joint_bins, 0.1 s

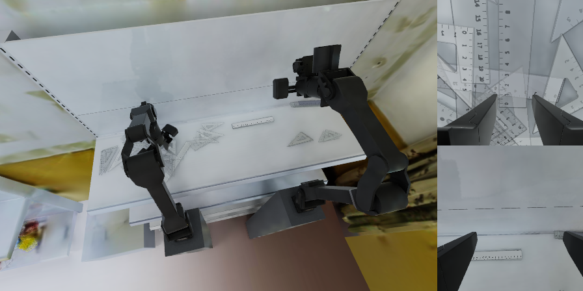R joints 0 71 75 -43 1 1, 362 -239 279, 77 -1 -63, -2 -100 0, 86. L joints 7 112 77 -59 0 -38, 333 279 19, -7 0 -100, 72 -70 -5, 33. Camera -85 118 754, 47 -10 -87, -21 -98 0

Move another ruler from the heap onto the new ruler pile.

128 128 128 128 128 128 254 128 128 128 128 128 128 96
